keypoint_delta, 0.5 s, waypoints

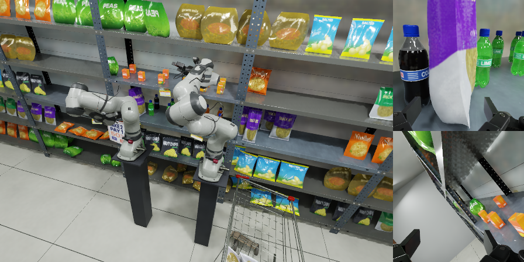R -130 436 1479, -87 -9 49, 32 64 70, 88. L -563 971 1715, 71 14 70, 71 -3 -71, 88. Camera 1415, 4 56 83, 100 -6 0

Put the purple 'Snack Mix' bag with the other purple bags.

R560531557484576482511472512 L470425471504494498498492504
